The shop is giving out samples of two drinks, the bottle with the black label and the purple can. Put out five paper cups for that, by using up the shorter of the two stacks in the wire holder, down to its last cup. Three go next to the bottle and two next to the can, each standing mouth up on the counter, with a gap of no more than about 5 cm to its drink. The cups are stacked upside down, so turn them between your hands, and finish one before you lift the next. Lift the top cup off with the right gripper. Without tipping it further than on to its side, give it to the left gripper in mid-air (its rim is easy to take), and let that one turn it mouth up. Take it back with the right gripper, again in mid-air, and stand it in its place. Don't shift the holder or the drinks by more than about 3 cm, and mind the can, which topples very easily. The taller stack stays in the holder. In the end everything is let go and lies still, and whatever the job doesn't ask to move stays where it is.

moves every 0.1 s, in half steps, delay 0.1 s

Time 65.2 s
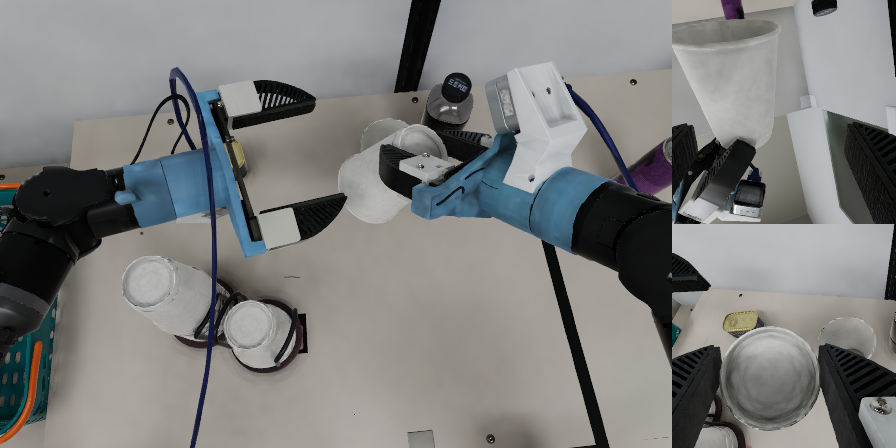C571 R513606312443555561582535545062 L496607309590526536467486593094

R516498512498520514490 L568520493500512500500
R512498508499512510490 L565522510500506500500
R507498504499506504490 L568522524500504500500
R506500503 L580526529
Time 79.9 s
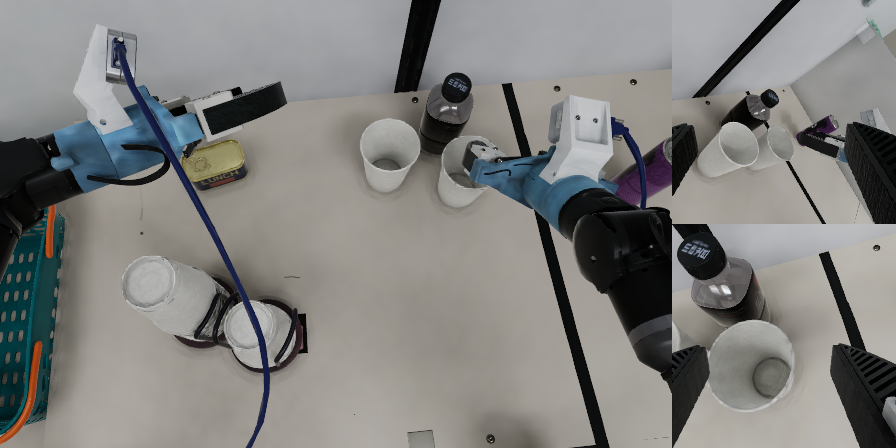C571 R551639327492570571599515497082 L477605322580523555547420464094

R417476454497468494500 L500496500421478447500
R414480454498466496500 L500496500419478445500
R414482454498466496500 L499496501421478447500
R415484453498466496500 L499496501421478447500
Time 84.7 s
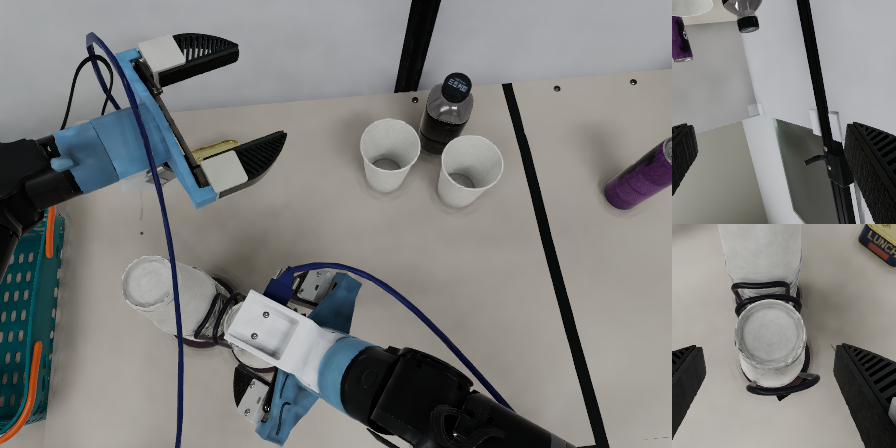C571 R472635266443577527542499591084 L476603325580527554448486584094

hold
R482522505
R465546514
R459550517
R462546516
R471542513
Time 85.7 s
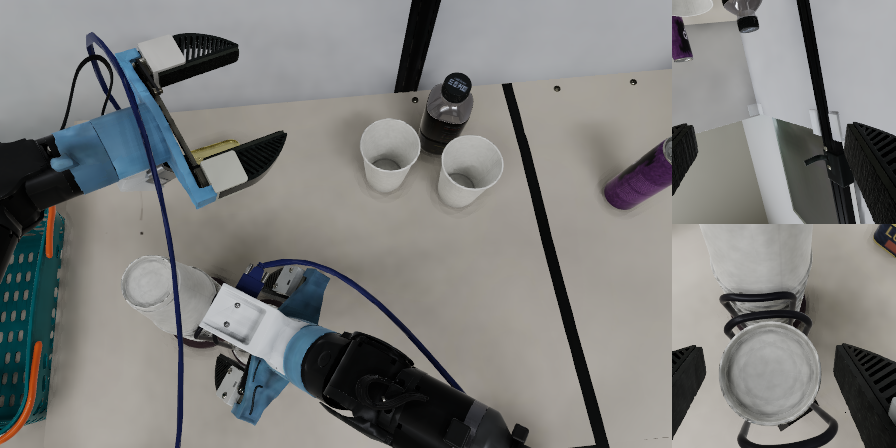C571 R464646269443578527541499591079 L476603325580527554448486584094

R497504500499500501481
R499502501500500503491
R499502501501500501491
R499502501501500501491
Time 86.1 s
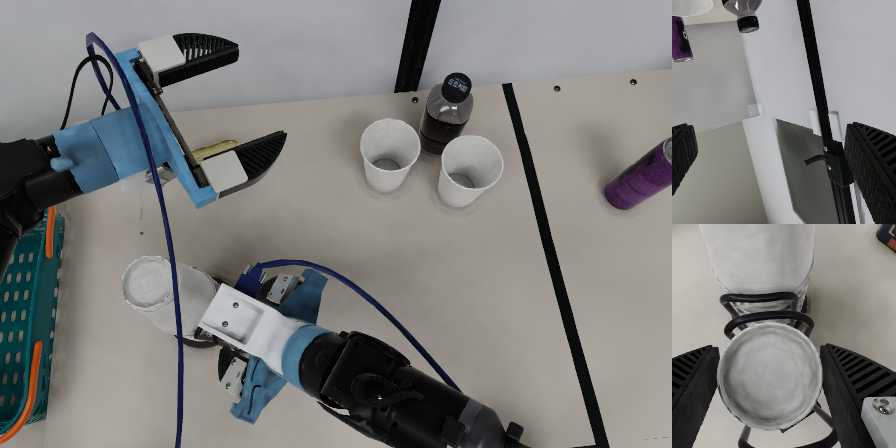C571 R463647269443578526541499591064 L476603325580527554448486584094

R500474503
R501442501
R501418501
R501428501
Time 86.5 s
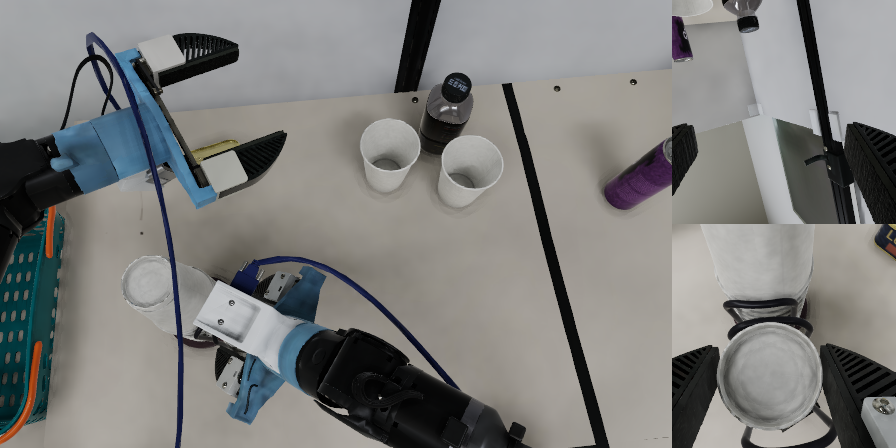C571 R463643269444578526541499591064 L476603325580527554448486584094

R503422500
R503416500
R506406500
R504424501
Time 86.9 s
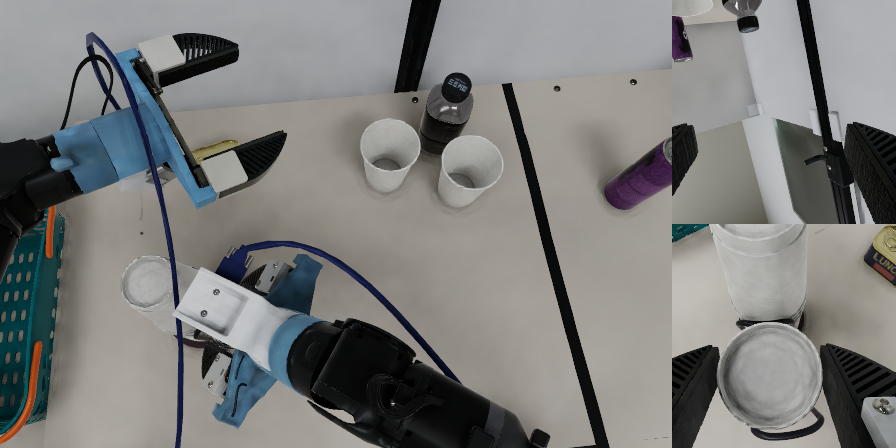C571 R462631270444579526541500591064 L476603325580527554448486584094

R517432514500510508490
R532434528499518513490
R542432534498524517490
R559444545498526517490
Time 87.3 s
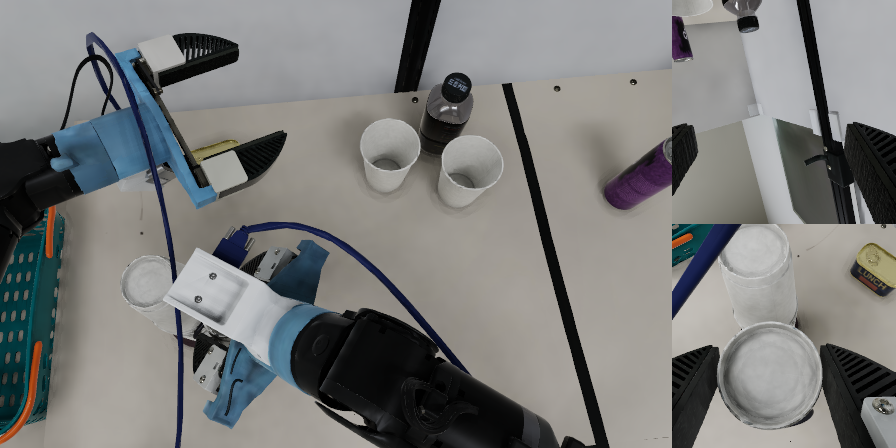C571 R464621272442577528545501589064 L476603325580527554448486584094

R568460551496526518490
R572474555496526518490
R555486541498518514490
R553486543500518514490
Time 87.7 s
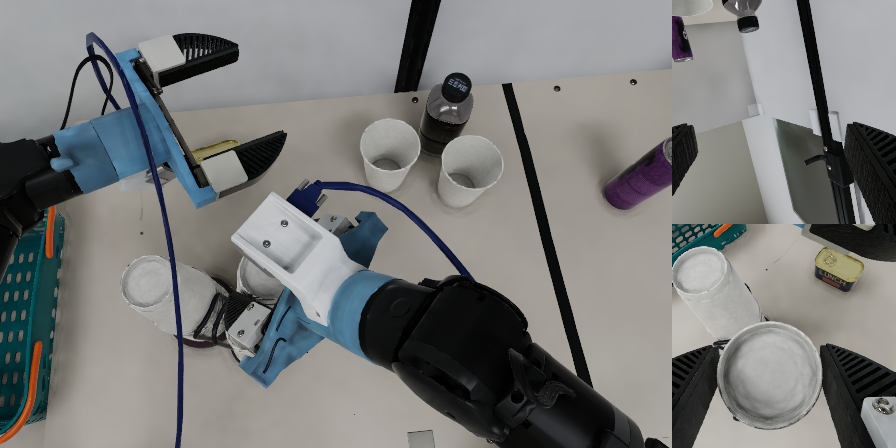C571 R475614281441573535558508581064 L476603325580527554448486584094

R558484547500518517490
R566482555499522518490
R552482544500516514490
R552482541500518514490
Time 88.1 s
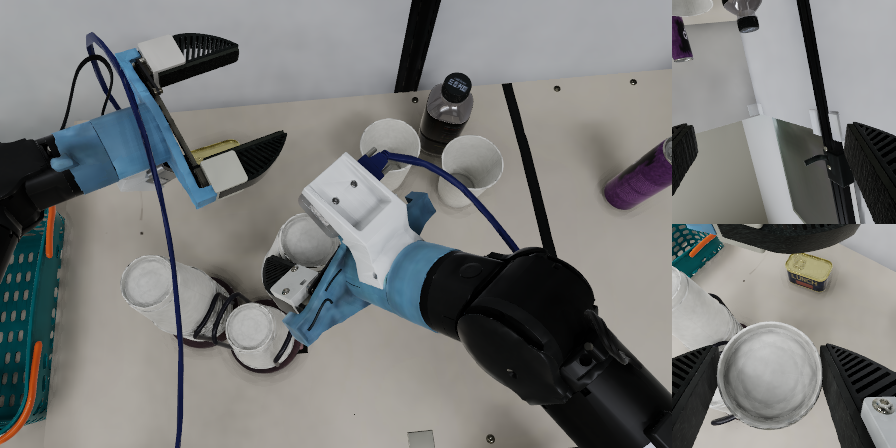C571 R484613289440569540566514574064 L476603325580527554448486584094

R558482547502520516490
R568482554500522517490
R553484543503516514490
R553484543503516514490 L524504481500508500500
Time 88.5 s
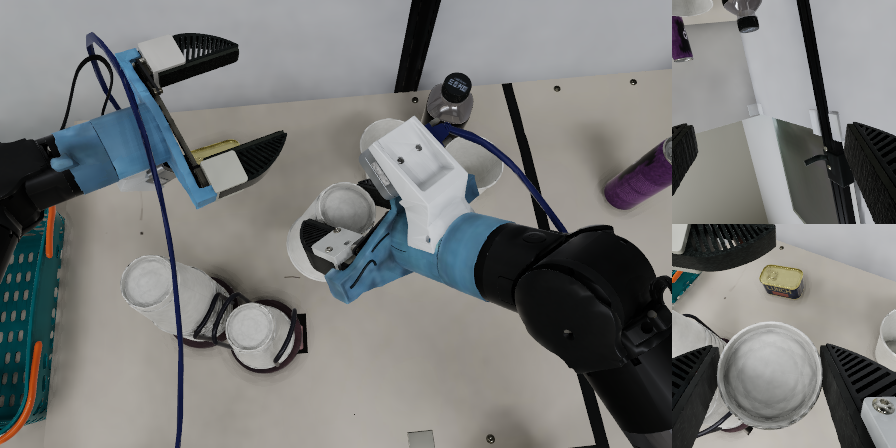C571 R494611297440565546572521566064 L476603325580527554448486584094

R559482545502520516490 L546510461500516500500
R568480554500524517490 L562512446500522500500
R553484543502518513490 L560510449500522497500
R546486536502518513490 L564508445500524497500
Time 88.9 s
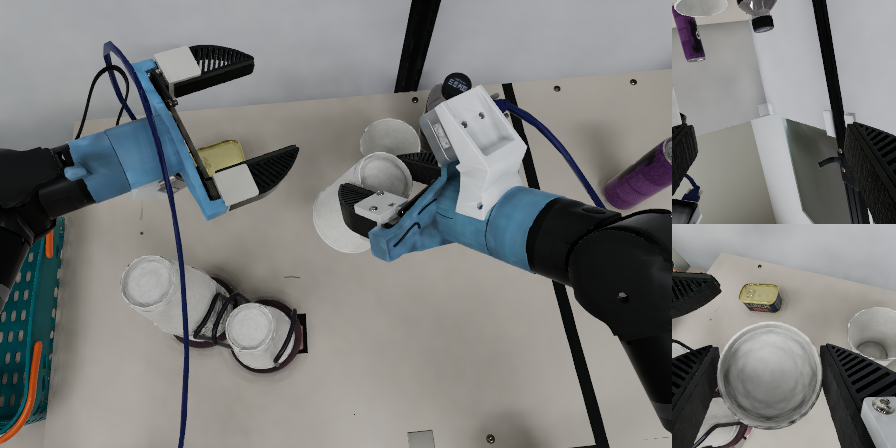C571 R504609305440561552577527557064 L481605320582527550452486587094

R543488533500520514490 L566510442501526499500
R548490537498524517490 L575512433501528499500
R536492529499518513490 L561508445501522499500
R527492523500520514490 L567510462500520497500
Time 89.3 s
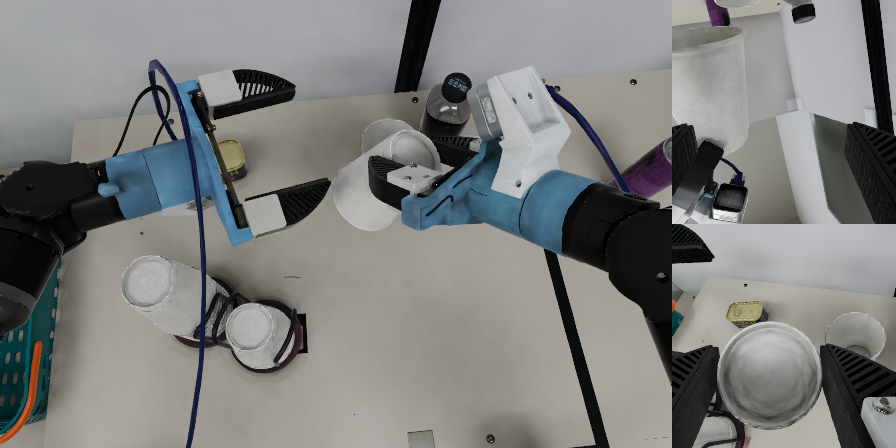C571 R511607311442557558581533549064 L491607313588526540463486592094

R522496518499522516490 L576512473501518499500
R523496519496526518490 L589520479500518500500
R520492514499522516490 L569520488500514500500
R514490508502514510490 L568522507500508500500
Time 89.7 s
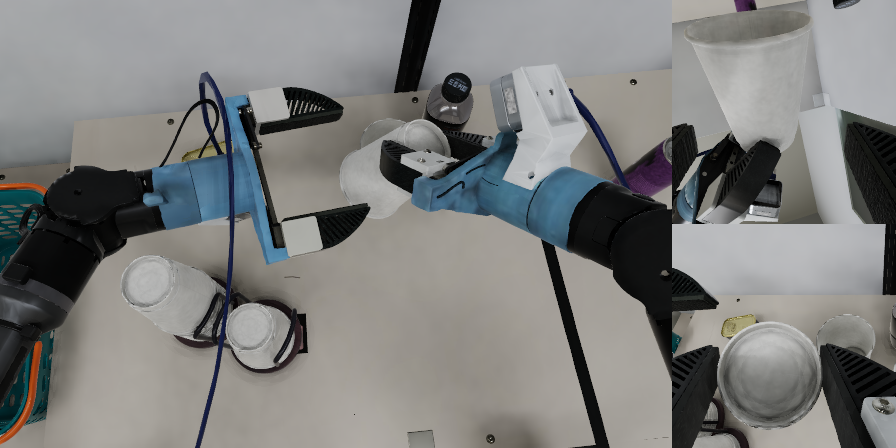C571 R514607314444555562583540539064 L502608307592525531472486595094

R509490503503506506490 L573522519
R507492501 L584526528500504500500
R506494500 L568522521
R506494500 L557520516
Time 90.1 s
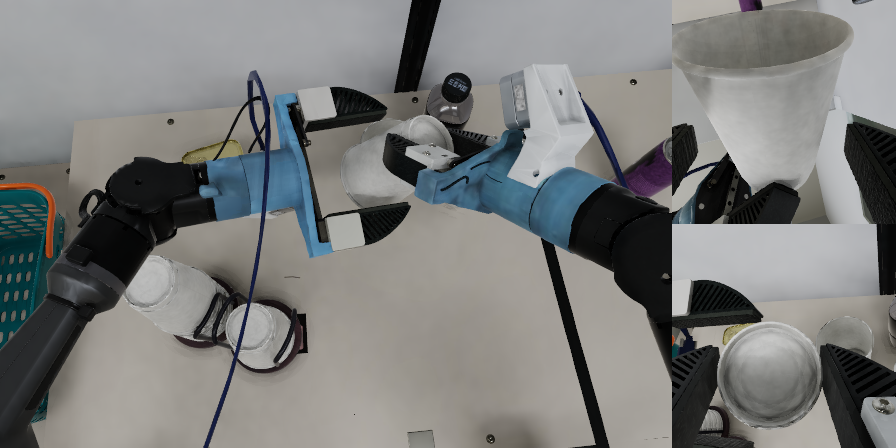C571 R515607315445553564583542536064 L513612310592525529475484595094

R506494500 L550516514
R506494500 L537510510497500500469
R506496500 L523510505497500500469
R506494500 L513508501497500500481
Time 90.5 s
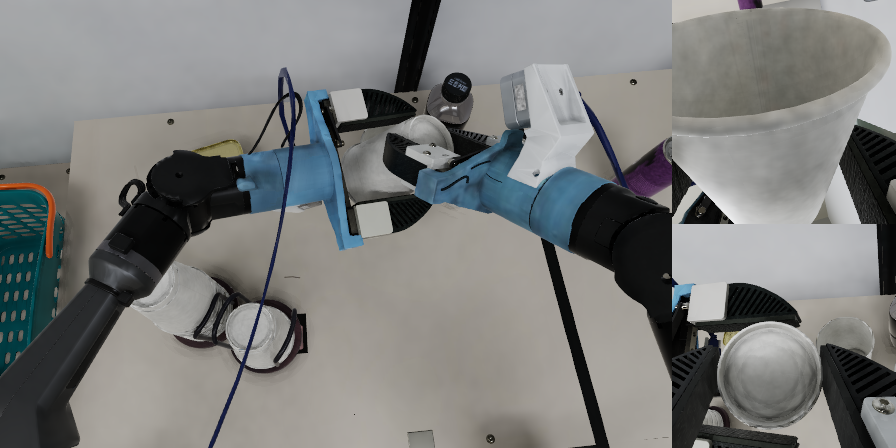C571 R515607315445553564583542536064 L520613312593525528475485596078

R506494500 L508508500499500501492
R506496500 L507508501499500501492
R506494500 L508508500499500501492
R506494500503502500522 L508508500
R504494501503502500522 L508508500
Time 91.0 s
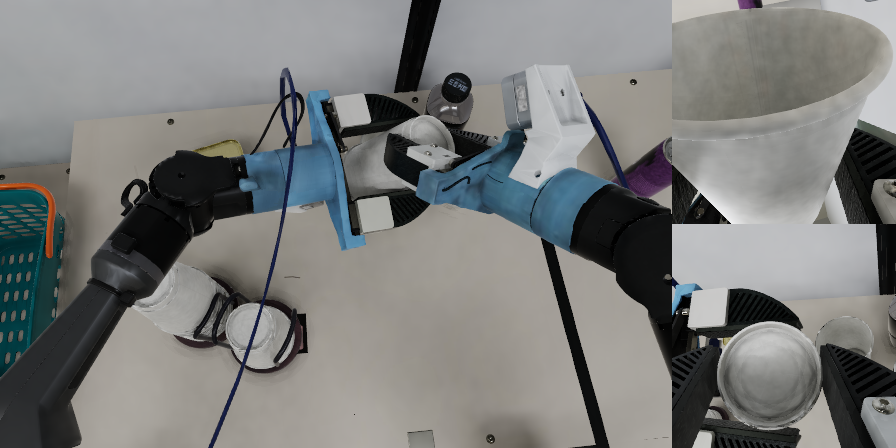C571 R515607315445553564583542536066 L520613312593525528475485596072

R504494501503502500516 L508508500
R504496501 L507508498
R504496501 L508508497
R503496500 L508508497
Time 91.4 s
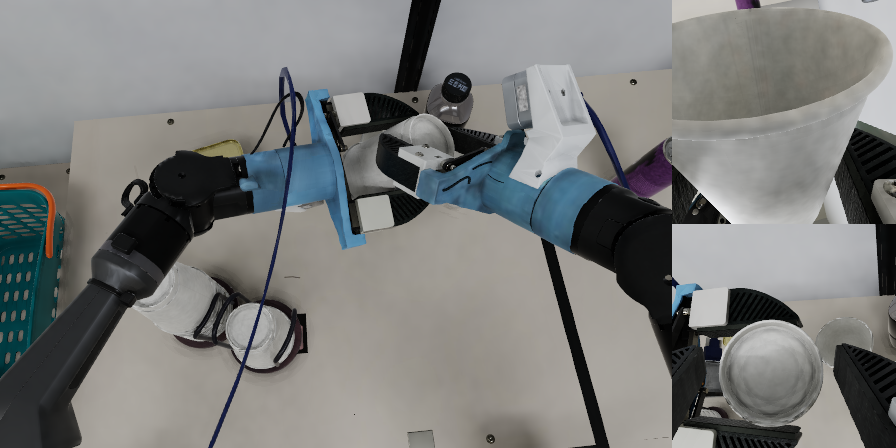C571 R515606315445553564583542536084 L520613312592525529474485595072

R503496500 L508508497
R519480480 L508508497526508508490
R536466460 L507508498553514517490
R547458445 L507506498571518521490
R537464450 L506506500563516518490
R530466460501500496475 L506504500584520525490
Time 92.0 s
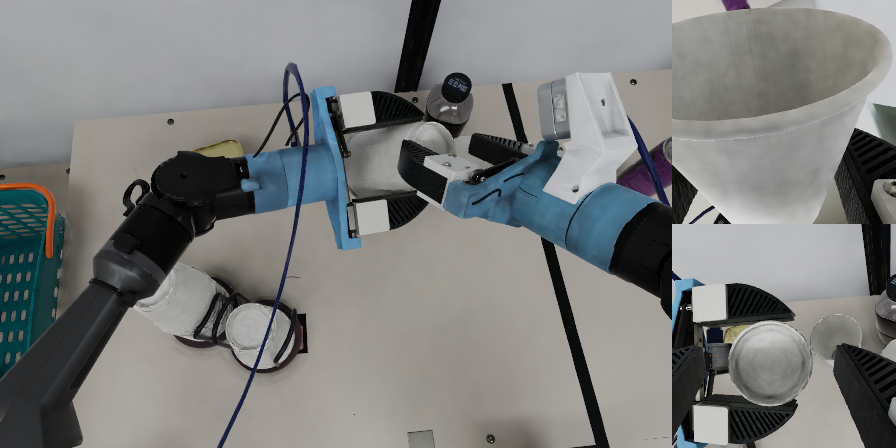C571 R520602310446552566584542535084 L520614312592525529482459590072

R525466468501502493475 L504504498601524530490
R519474477503504494485 L504502498584520525490
R517478485503506491481 L504502498595522527490
R515480493504510487483 L506502500610526533490
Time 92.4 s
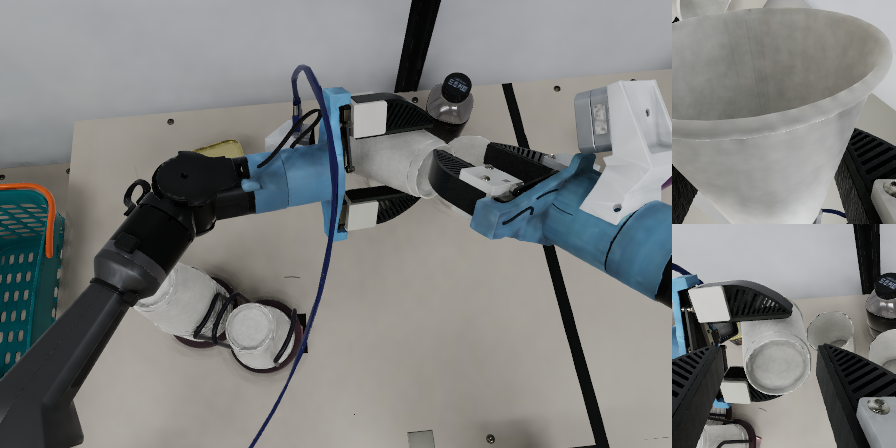C571 R524597305448553567585540535057 L521614311592524530500421562072

R513480498505512483490 L506502500631532539490
R510480501505512483500 L504500498638532540490
R511480505505512483500 L504502498640534542490
R512478508508512483500 L504504498642534542490
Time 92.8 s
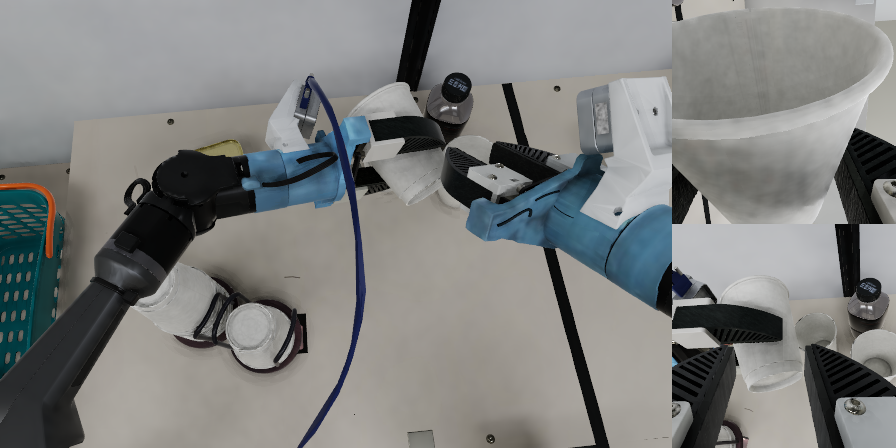C571 R525595305456556570590532531044 L521615310593522531524403497072

R509482511507514481500 L504502498642534542490
R507486513505514483500 L504504496642534542490
R509488514505514483500 L504502496641534543490
R510490512504514482500 L504502496641534543490
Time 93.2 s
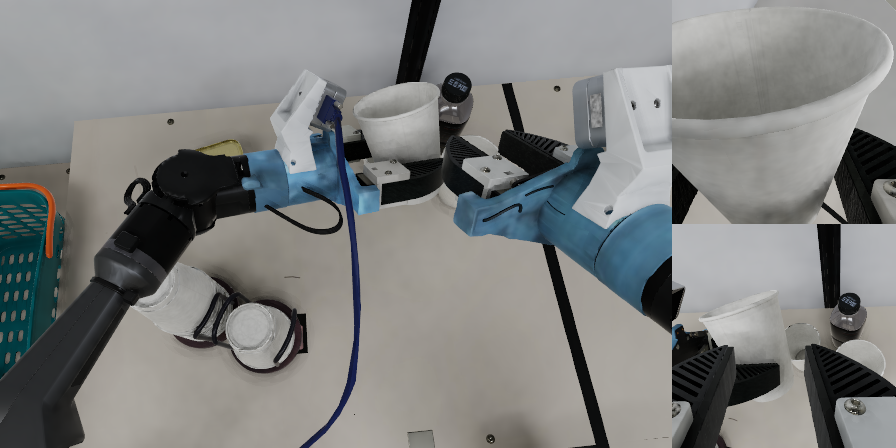C571 R526591306465557575594522527044 L520616310593520529536442427072

R507496510502510486500 L506502497597524529490
R507500507501506493500 L506502497551514516490
R504502504 L504500496517506505490
R502502504 L506500497
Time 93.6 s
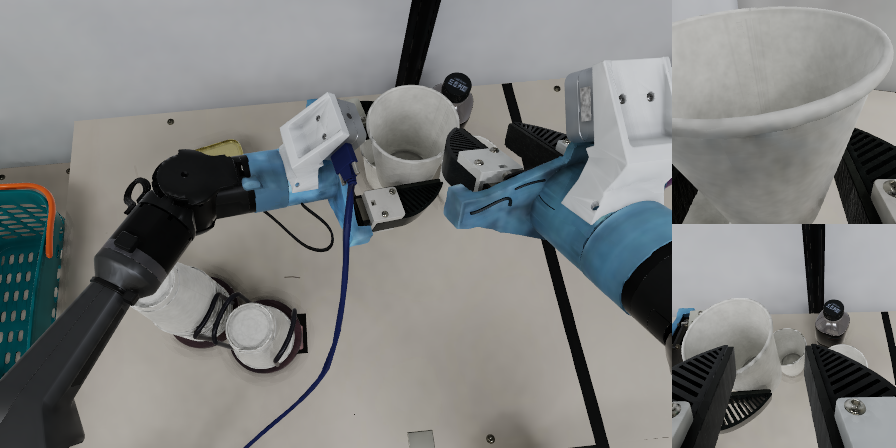C571 R527590307472557577596516523044 L520617311594520528530491405072

R502502504 L506500497
R502502504 L506500497
R502502504 L506500497
R502502504 L506500497
L504502496
L504504496
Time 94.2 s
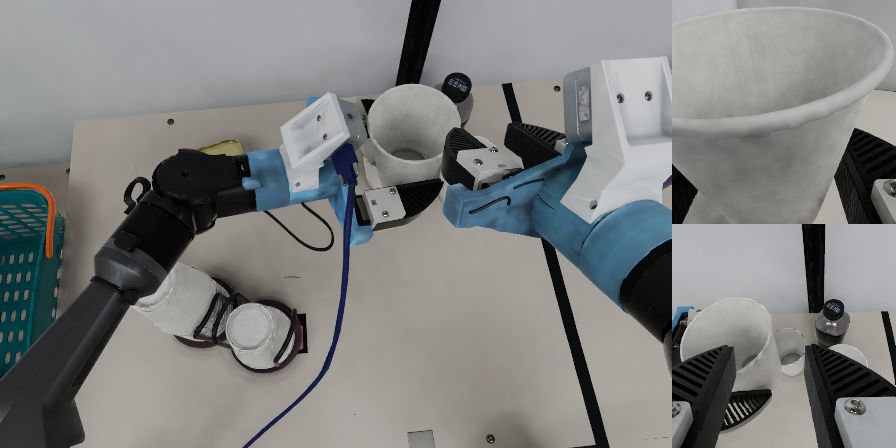C571 R526590307472557577596516523044 L520617311594520528530492405072

L503504497
L503504497
L501504499
L501504499
L501504499
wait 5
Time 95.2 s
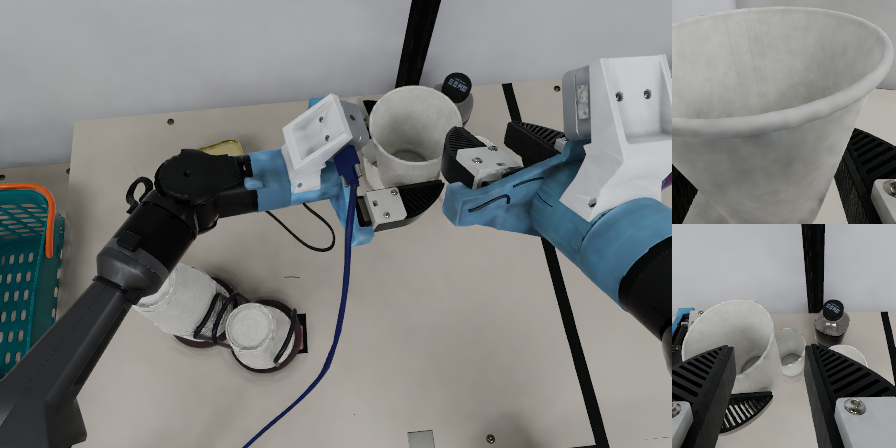C571 R527590307473557577596516523044 L520617311594520527530492405072

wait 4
R491520521493500499500
R483538541489498497500
R475554559484498496500
R480544544487498499500
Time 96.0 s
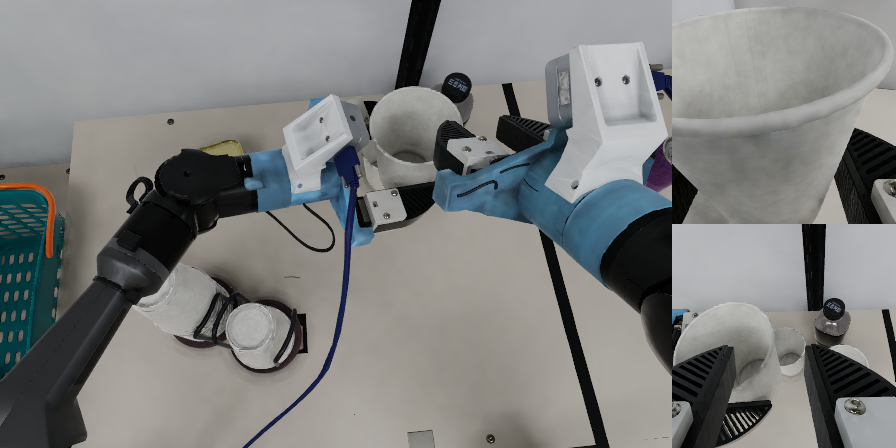C571 R525594311473561575596515522044 L521617311594520527529492405072

R482532536486496498500
R485522533483494498500
R488516524487496499500
R492518517492498500500
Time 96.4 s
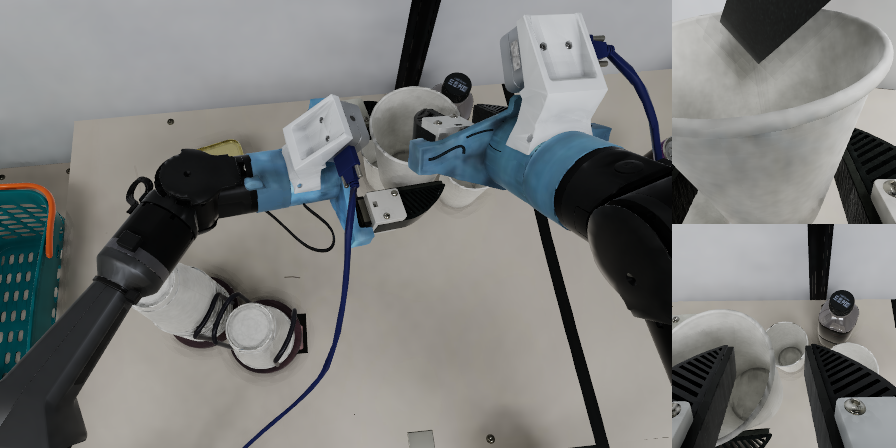C571 R522601318474568569596515522044 L521617311594520527529492405072

R496510507496498502460
R497502503499498501460
R497498500500500503469
R499498499500500503488
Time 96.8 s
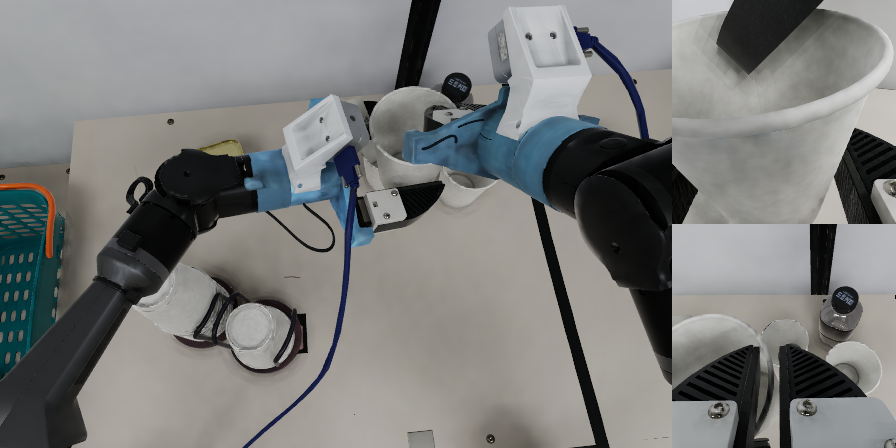C571 R522603320474570566596514523010 L521617311594520527529492405072

R499498499499502504493
R496498499500502506493
R499498499500502506493
R496498499499502507493 L500500500500500500524
R497498500499502504493 L500498500500500500524
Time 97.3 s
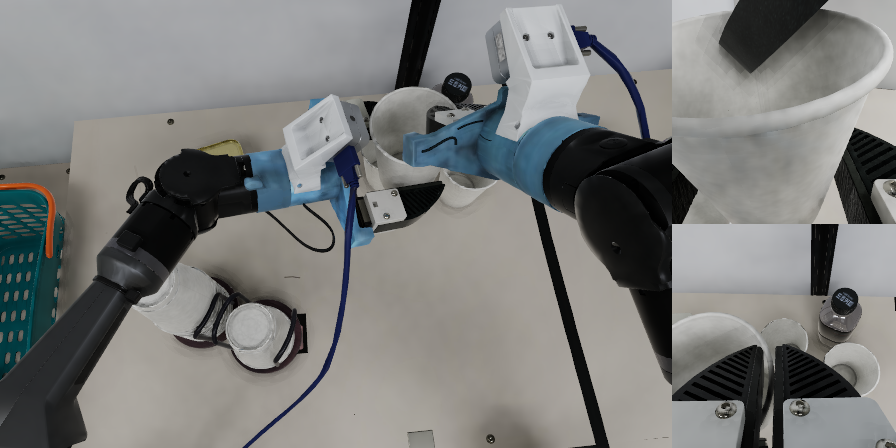C571 R522603320474570566596513524007 L521617311594520527529492405075

L500500500500500500517
hold
hold
hold
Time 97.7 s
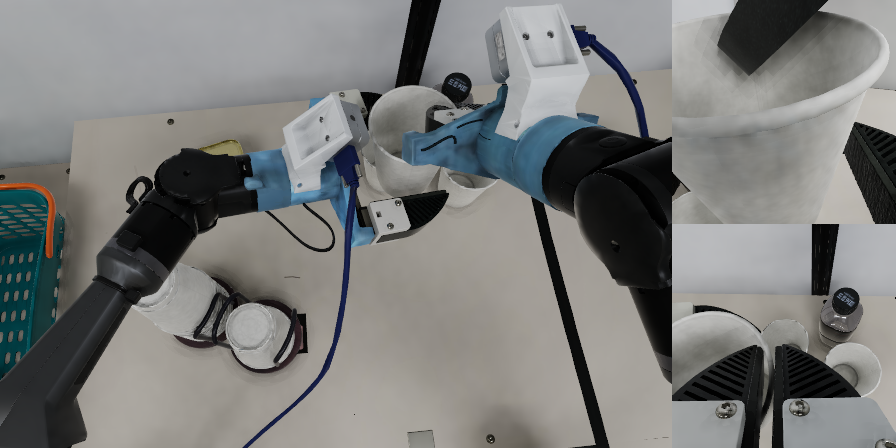C571 R521603320474570566596514524007 L521617311594520527529492405095

hold
L472494492
L444488483
L429484476
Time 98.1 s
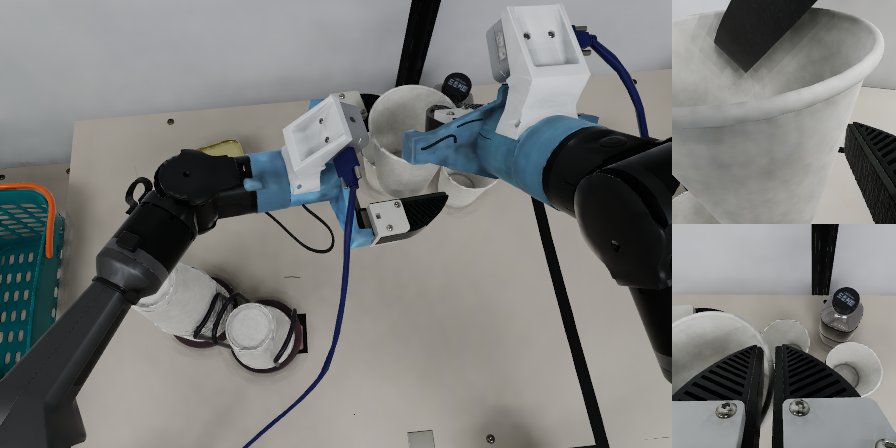C571 R521603320473570566596514523007 L519617310594521526528492404095

R526504514500506503493 L415476482
R552508530501512501493 L413474484501496499500
R569512541500514500493 L415474485
R572518546501514499493 L418476502500490500500
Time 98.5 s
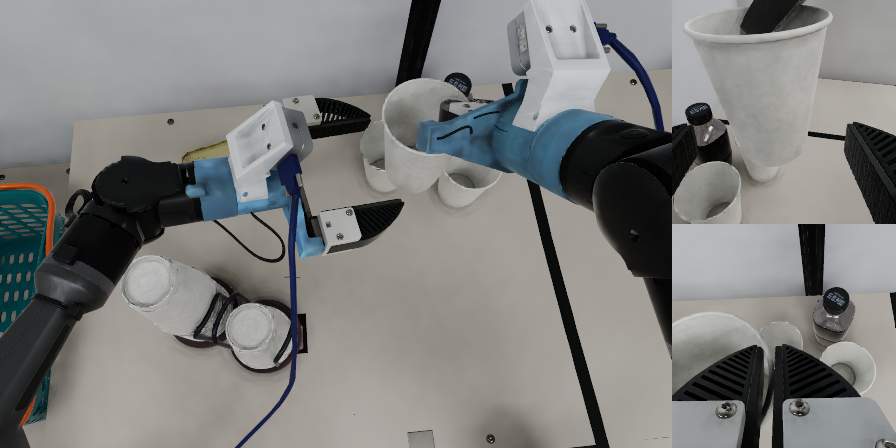C571 R527603322475570567597517518007 L507614307594521527529492405095

R572520549500512497493 L420478518500484500500
R569516549501512499493 L421480527500482500500
R569514549503512497493 L423482537497478500500
R571510551504514498494 L425482544497476500500
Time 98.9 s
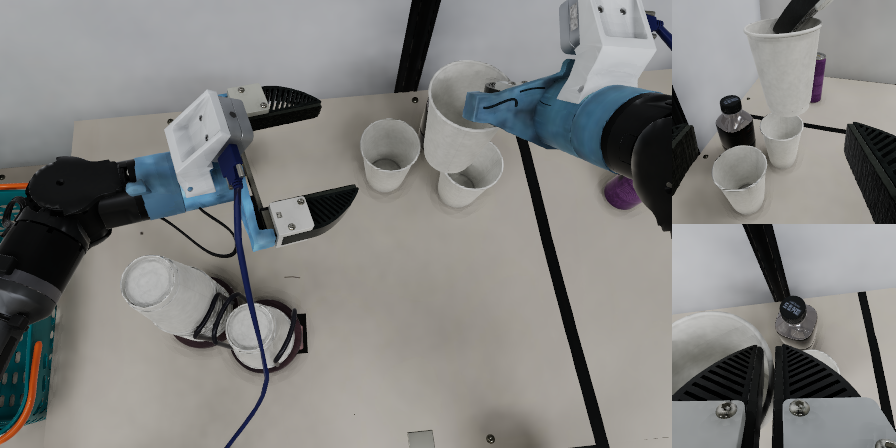C571 R539607330482571568598516509007 L495611310592520534536493407095

R571508551504512498493 L428482547497474500500
R571510551504512498494 L428478553499472501500
R571510551504512498494 L425474558500470500500
R571510551504512498494 L425472558500470500500
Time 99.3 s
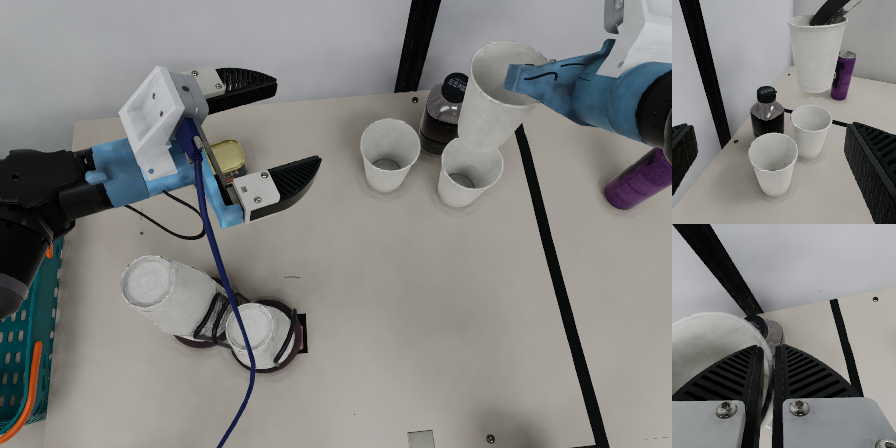C571 R552609337488571569599517500007 L484609317587522544547492412095

R571514551503514497494 L444480541500478500500
R572518549504514496494 L467488523500486500500
R569520546504514496494 L483494512500492500500
R563534544503512497494 L490494507
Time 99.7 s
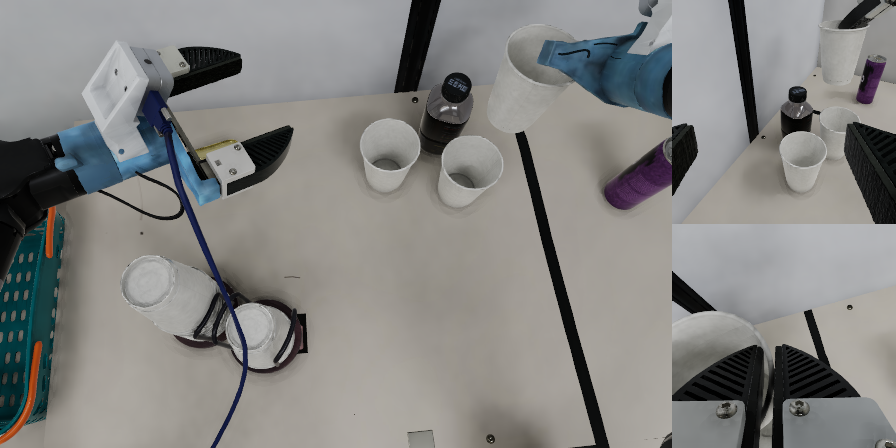C571 R564613345494571570598517491007 L477607322583522552555492417095

R559548540503512497494 L490494507
R553554537503512497494 L490494504
R540570527503510497494 L490494504
R530580520503508497494 L492494506
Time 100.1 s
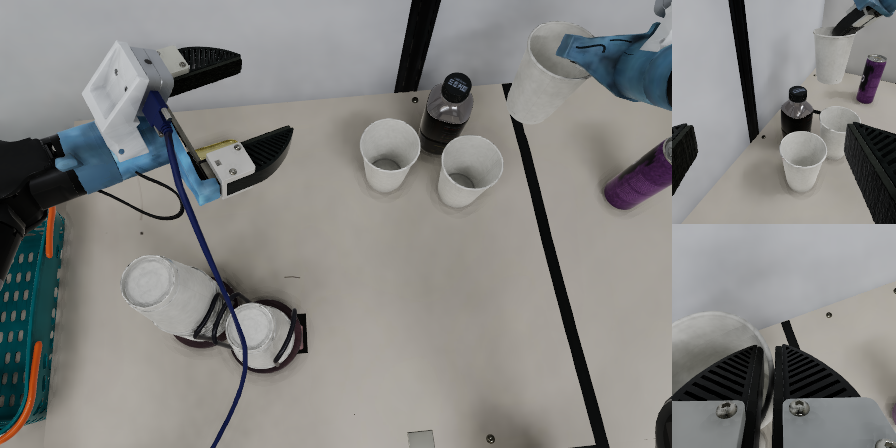C571 R573620351499571571597517484007 L477607322582522552555493417095

R523580514503506497494 L492494506
R516556510 L490494504
R512546508 L490494504
R509538505503502497494 L490494504
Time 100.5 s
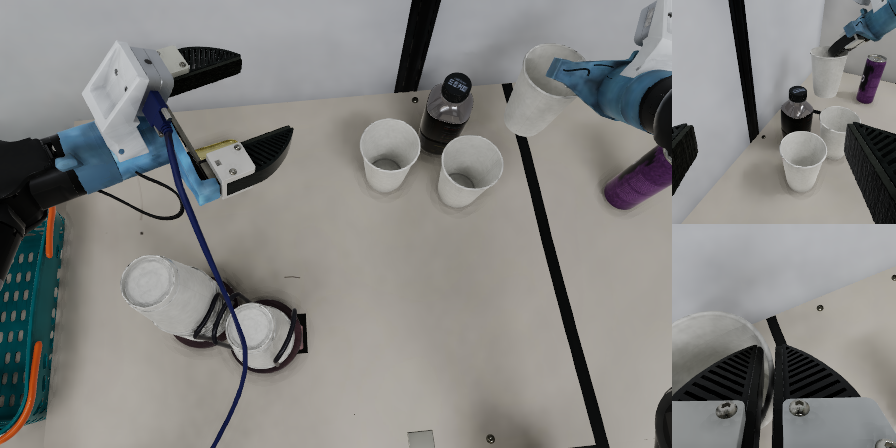C571 R577632352502571571597517480007 L477607322582522552555493417095

R509538505 L492494506
R507538504 L492494506
R504532504 L493494504
R504526504500500497494 L493494504
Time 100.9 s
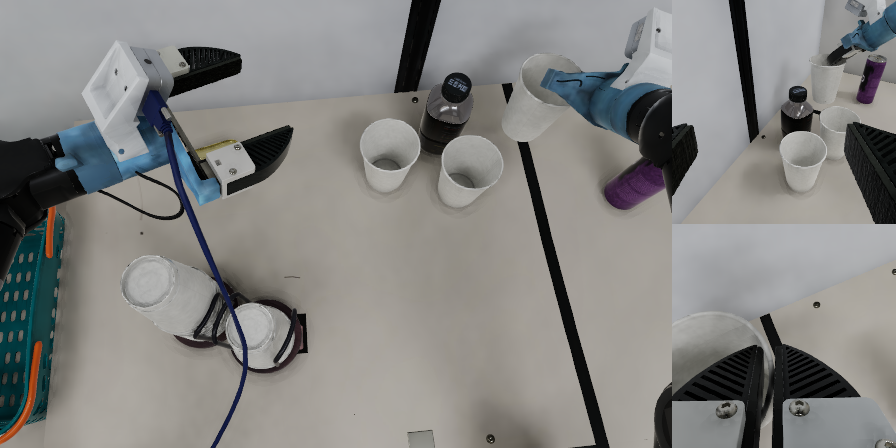C571 R578638353503570571596517479007 L477607322582522552555492417095

R503522503 L493494504
R503522503 L493494504
R503522503501502499494 L493494504
R503522500 L494494503
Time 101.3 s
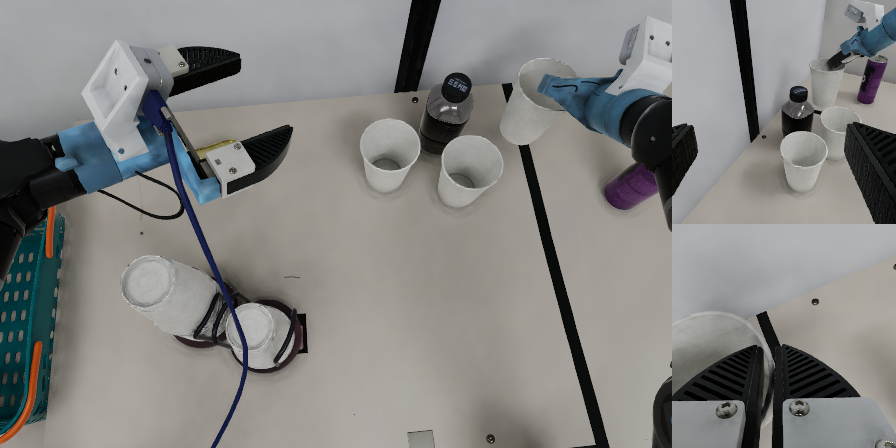C571 R578641353504570571596517479007 L477607323582522553555492417095

R503516500 L496494502
R500510500 L496496502
R500506500 L497496500
R500504500 L497498500
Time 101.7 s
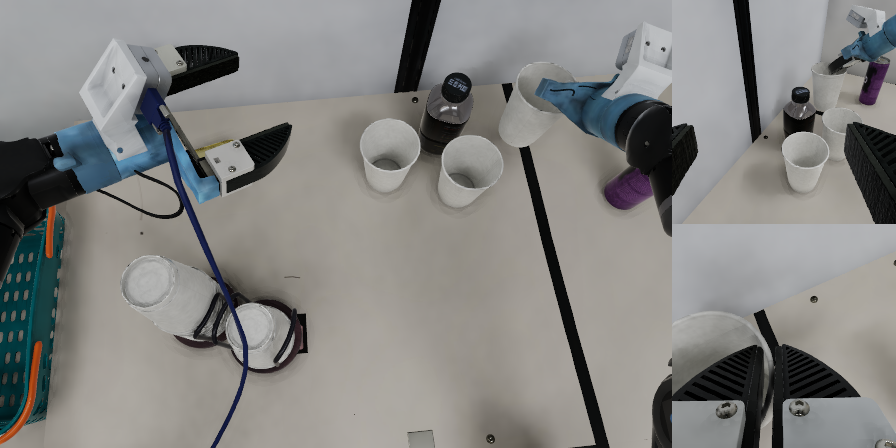C571 R578643353504570571596517478007 L477607323582522553556492417095

R500506500 L497498500
R500506500 L497498500
R500506500
R500506500
R500506500
R500504500
hold
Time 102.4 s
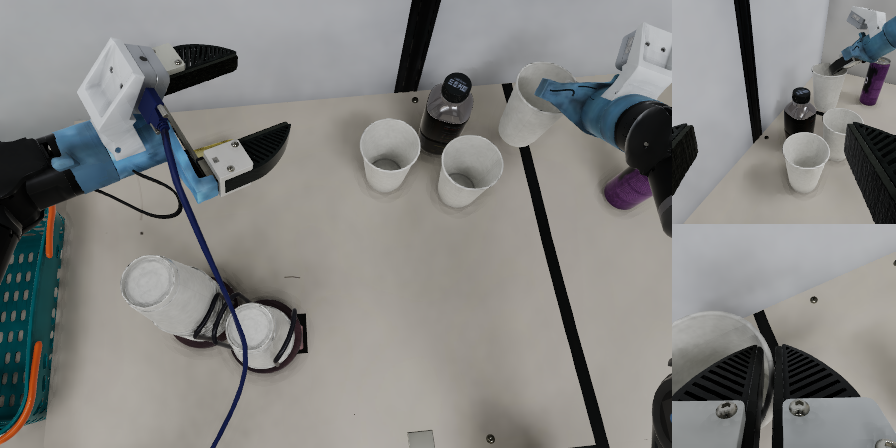C571 R578643354504570571596517478007 L476606323582522554556492418095

hold
hold
hold
hold
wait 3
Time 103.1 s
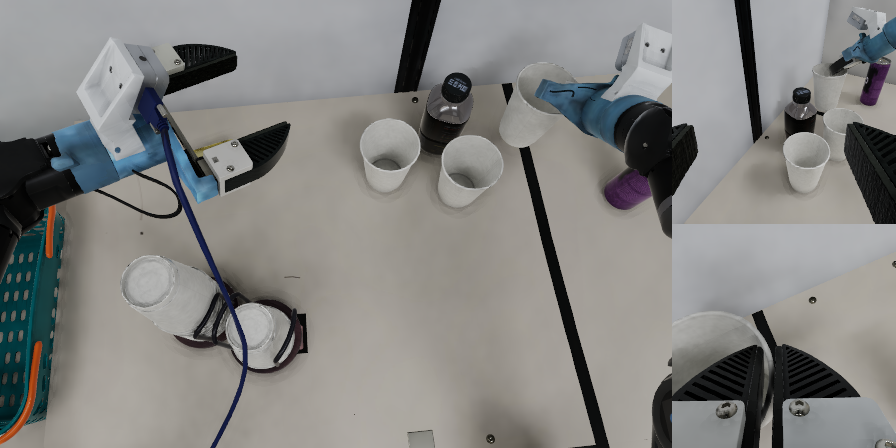C571 R579643353505570571596516478007 L476606323582522554556492418095

hold
R489528506
R478556512
R473568513
R473564513
R479550513
